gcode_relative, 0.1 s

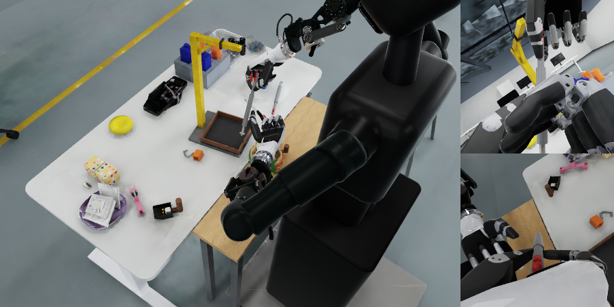R 379 29 320, -6 76 -65, 89 -25 -37, 10, tips -15 129 190, -16 167 199, -26 128 150, -48 134 143, -69 139 137. L 339 67 278, 93 -26 26, -7 -82 -57, 25, tips 57 132 191, 60 180 201, 60 135 146, 80 139 136, 101 145 128. Camera -145 775 1143, 40 -48 -78, -77 -64 0

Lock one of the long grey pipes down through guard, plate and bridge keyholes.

T1 G91 G1 X0.0 Y0.0 Z0.0 A0.0 B0.0 C0.0 S0.0
T2 G91 G1 X1.2 Y0.0 Z-1.5 A-0.2 B0.4 C0.5 S29.9
